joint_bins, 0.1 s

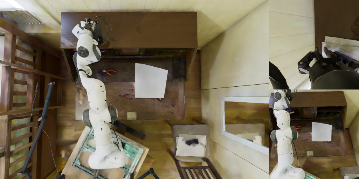R joints 31 58 9 -47 -22 158 -68, 792 561 294, 68 42 -60, -54 -25 -80, 28. Camera 470 34 1458, 3 2 -100, 45 -89 0

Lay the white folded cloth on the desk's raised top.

128 128 128 129 128 128 128 97
